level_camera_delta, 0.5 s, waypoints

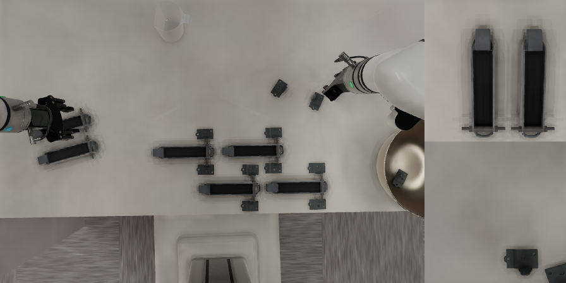R 279 660 152, 8 98 17, -66 18 -73, 30. L -306 629 64, 16 99 5, -25 -1 97, 44. Camera 720, 0 100 3, 100 0 0

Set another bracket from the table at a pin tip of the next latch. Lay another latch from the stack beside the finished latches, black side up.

R502509503500501501501 L492499502500499500501
